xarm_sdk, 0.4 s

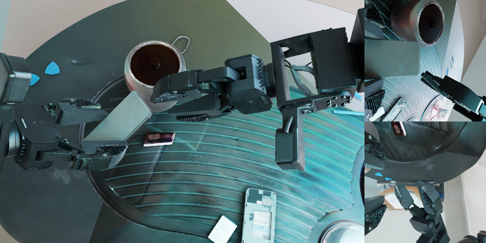R 394 -4 183, 0 87 -50, 0 50 87, 45. L 372 78 134, 29 -78 -55, -82 -50 28, 64. Camera 151 0 708, 38 -5 -92, -2 -100 5
right.set_servo_cartesian([393.9, -4.4, 182.8, 120.0, -0.2, 179.8])
right.set_gripper_position(465)
left.set_servo_cartesian([372.3, 78.5, 133.7, 152.9, -52.0, -36.7])
left.set_gripper_position(661)

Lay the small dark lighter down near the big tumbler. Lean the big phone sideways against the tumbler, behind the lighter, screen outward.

right.set_servo_cartesian([391.7, 19.4, 168.4, 120.0, -0.1, 179.7])
right.set_gripper_position(314)
left.set_servo_cartesian([372.3, 78.5, 133.7, 152.8, -51.9, -36.6])
left.set_gripper_position(236)
